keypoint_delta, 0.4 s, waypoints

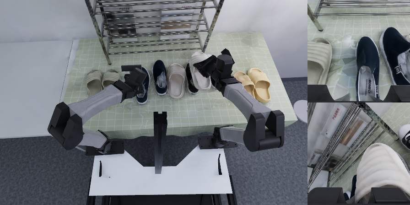R 216 691 572, -27 37 89, 61 78 -14, 9. L -107 759 474, -3 67 74, 100 0 4, 33. Camera 879, -1 89 45, 100 1 0

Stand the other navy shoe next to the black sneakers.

R500500500505507499495493501 L498501498503503499494502498
